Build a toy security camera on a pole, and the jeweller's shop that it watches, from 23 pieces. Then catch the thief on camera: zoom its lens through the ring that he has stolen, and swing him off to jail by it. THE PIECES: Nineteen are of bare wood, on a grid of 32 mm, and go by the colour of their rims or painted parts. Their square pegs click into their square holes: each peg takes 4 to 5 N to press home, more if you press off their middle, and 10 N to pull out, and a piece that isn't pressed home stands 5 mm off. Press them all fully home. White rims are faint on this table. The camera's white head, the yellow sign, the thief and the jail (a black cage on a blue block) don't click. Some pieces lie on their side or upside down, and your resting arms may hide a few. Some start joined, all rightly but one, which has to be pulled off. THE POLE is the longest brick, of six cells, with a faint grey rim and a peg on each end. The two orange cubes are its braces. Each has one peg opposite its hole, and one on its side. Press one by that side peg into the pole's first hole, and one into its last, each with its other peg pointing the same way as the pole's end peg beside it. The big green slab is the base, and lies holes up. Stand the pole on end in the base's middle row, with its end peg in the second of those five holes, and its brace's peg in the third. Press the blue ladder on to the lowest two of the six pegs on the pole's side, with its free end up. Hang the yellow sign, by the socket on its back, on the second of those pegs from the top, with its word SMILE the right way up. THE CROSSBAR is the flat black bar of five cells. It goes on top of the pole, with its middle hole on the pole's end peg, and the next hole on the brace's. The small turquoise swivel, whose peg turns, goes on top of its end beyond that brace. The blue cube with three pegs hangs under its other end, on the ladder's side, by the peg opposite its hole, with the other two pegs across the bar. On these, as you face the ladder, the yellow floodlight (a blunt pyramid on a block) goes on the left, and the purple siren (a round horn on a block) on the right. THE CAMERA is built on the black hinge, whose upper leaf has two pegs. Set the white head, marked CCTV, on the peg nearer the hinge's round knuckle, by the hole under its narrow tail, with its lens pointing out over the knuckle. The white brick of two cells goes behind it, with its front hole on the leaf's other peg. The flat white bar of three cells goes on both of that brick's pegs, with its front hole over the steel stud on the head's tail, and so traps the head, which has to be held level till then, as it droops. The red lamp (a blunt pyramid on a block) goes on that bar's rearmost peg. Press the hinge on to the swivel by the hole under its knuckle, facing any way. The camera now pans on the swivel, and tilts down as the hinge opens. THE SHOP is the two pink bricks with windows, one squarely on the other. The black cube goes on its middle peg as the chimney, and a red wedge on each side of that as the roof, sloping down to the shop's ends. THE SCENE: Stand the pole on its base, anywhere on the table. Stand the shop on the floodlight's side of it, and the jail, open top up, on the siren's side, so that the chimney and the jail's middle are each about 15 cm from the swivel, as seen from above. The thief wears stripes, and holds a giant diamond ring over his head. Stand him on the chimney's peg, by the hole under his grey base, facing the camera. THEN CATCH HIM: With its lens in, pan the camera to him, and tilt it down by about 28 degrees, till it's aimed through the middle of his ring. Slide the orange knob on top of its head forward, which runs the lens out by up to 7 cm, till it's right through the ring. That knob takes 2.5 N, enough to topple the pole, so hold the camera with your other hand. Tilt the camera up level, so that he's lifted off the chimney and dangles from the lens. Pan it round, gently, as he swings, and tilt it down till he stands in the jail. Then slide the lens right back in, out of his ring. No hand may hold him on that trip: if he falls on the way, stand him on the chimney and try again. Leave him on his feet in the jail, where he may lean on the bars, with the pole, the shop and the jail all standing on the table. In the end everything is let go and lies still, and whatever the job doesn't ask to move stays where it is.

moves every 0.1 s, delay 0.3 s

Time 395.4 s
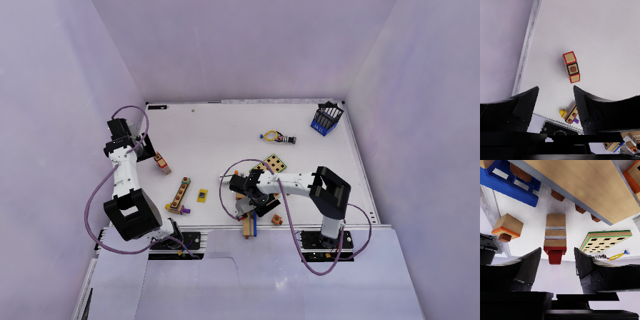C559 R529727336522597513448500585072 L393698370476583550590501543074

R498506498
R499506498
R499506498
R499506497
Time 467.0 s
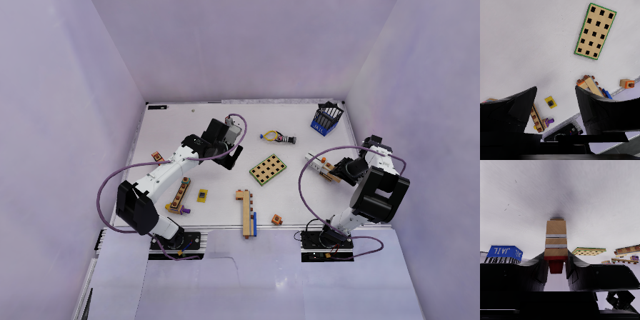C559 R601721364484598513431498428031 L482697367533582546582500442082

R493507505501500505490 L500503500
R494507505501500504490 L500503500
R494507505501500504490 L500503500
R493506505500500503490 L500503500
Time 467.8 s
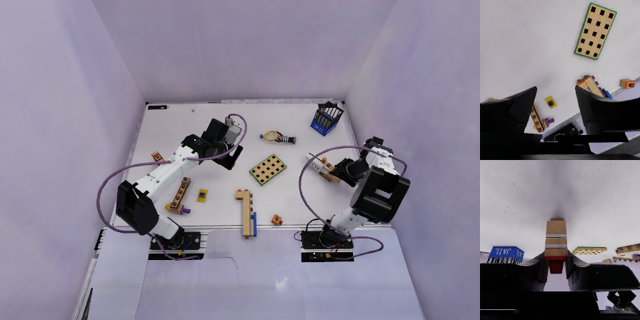C559 R601722364482597514430497429031 L482698367533583546582500442082

R493506505
R493506505
R493506505
R493506505
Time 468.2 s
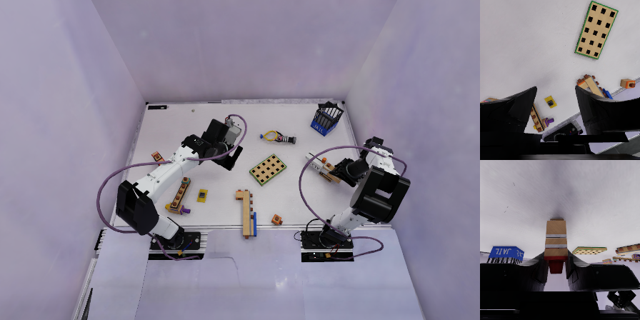C559 R601722364482597514430497429031 L482698367532583546582500443082

R493506505
R493506505
R494506505
R493506505
R497503502500500501490 L508502497499505501490
R500500500 L514503493499510502490
R500500500500500500540 L524505488498517503492
R499500500500500501540 L531505483498523504500
R496496500499499501537 L538504478498528504500
R495490499 L541500475498530503500
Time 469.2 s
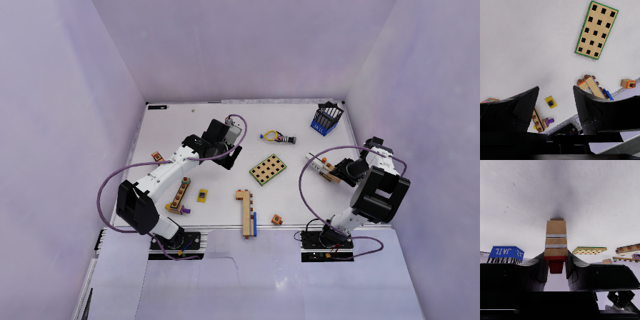C559 R601722364482597514430497429031 L482698367532583546582500442073

R493485498497499502500 L540498474499531502500
R492480498497500503500 L539499472499532502500
R493474501498500502500 L538500470498532502500
R493470504 L537500468498532502500
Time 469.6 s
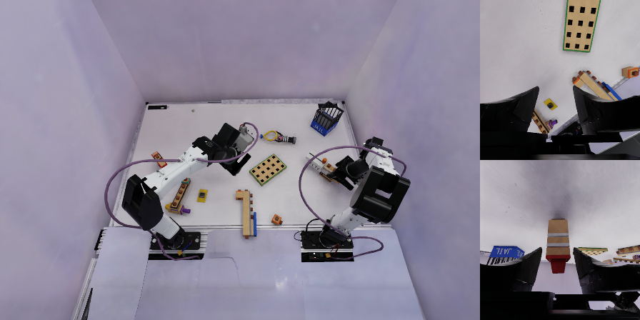C559 R601722364483597514430498429070 L491702362537586536567503426072

R493468506 L537500467498532502500
R491467506501500501500 L536500465498533502500
R491466506 L535500463497533501500
R490466505501500501500 L534501462497533501500
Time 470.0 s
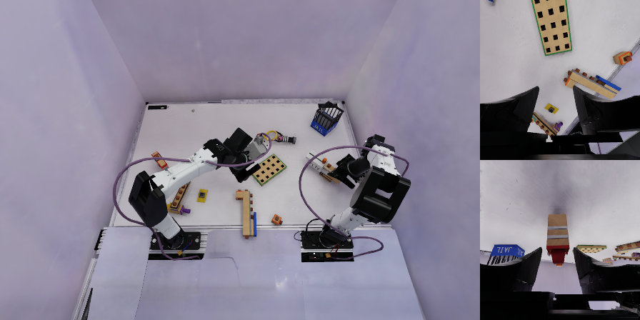C559 R601719365482597513429497429070 L501704355543587525545504411072

R491471503 L532501459497532501500
R492478501 L531501458497532500500
R492484499 L531500456497533500500
R492486499 L530501456497533500500
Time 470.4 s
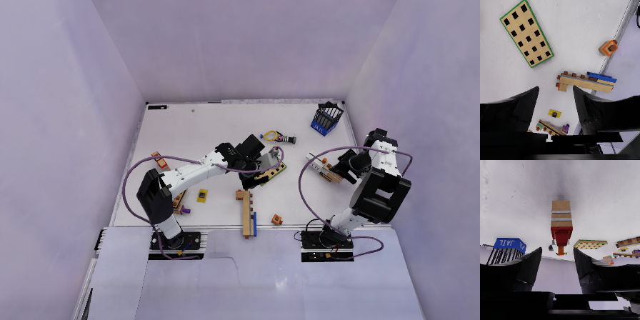C559 R601712367483597515429498429070 L510706347546588512519504402072

R493486500 L528501455497532499500
R493486501 L526501454496532499500
R494486501 L522501455496530499500
R494486502 L521499457496528499500
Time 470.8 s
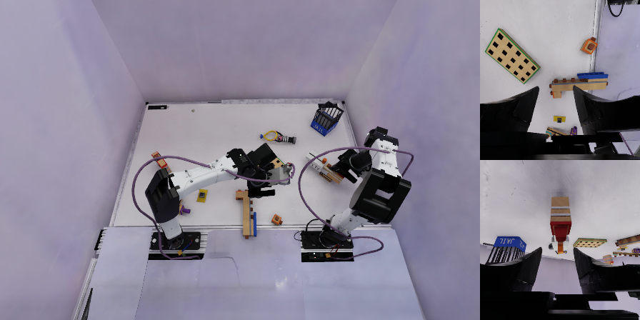C559 R600711367483597514429498429070 L519707337546589499491503400072

R494486501 L519502458496526499500
R494486501 L518505459495525499500
R494486502 L516512465495520499500
R494486501 L513516472495515499500
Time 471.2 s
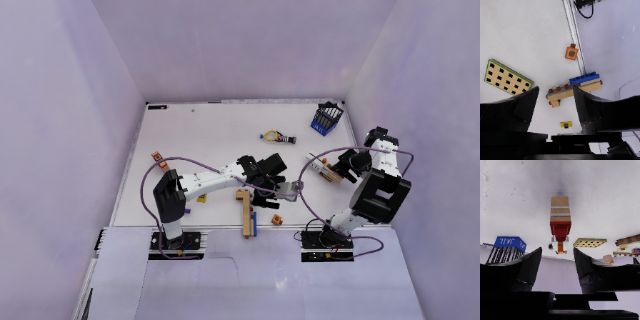C559 R600711367482597514429497429070 L524709328545589488470503405072

R494486501 L511515478496511498500
R494486501 L509515482496509498500
R494486502 L506517483496508499500
R494486501 L504517483496507500500
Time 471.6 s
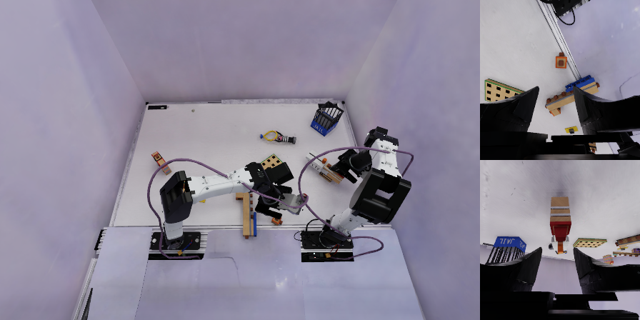C559 R600711367482597514429497429070 L529713320542589480454502411072

R494488501 L503516483496506501500
R494490500 L503512483496506501500
R494490501 L503511483496506500500
R495491501 L502512484496505501500
